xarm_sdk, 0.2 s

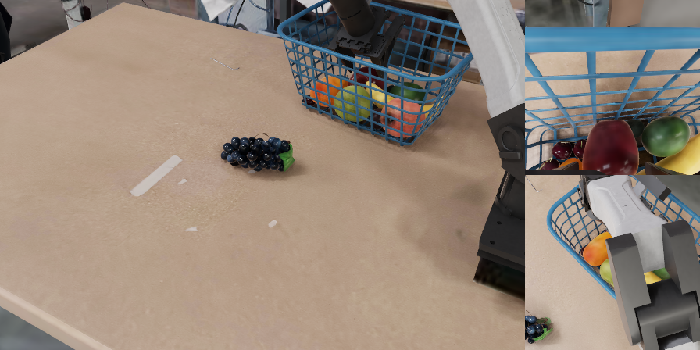R 347 -319 74, -25 -51 -82, -96 25 13, 74. Camera 20 642 605, 40 -67 -63, -86 -50 -1
arm.set_servo_cartesian([346.7, -318.9, 74.4, 170.9, -33.4, -99.6])
arm.set_gripper_position(845)

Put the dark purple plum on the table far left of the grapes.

arm.set_servo_cartesian([350.0, -325.4, 62.0, 172.2, -32.4, -99.4])
arm.set_gripper_position(849)
